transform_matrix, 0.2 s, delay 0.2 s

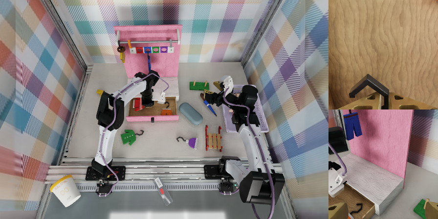R 325 -218 301, 76 63 -18, 64 -77 0, 61. L 387 90 63, 4 -2 -100, -100 -2 -4, 5. Camera -161 1 954, 50 0 -87, -1 -100 -1
right matrix: 0.139 0.639 0.757 0.325 0.115 -0.770 0.628 -0.218 0.984 0.000 -0.181 0.301; gripper: 0.061
left matrix: 0.022 -0.999 0.041 0.387 -0.999 -0.023 -0.023 0.090 0.024 -0.040 -0.999 0.063; gripper: 0.005

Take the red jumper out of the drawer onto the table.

right matrix: 0.140 0.639 0.757 0.325 0.115 -0.770 0.628 -0.217 0.983 -0.001 -0.181 0.301; gripper: 0.060
left matrix: 0.238 -0.971 0.031 0.341 -0.971 -0.238 0.002 0.129 0.005 -0.031 -1.000 0.127; gripper: 0.000
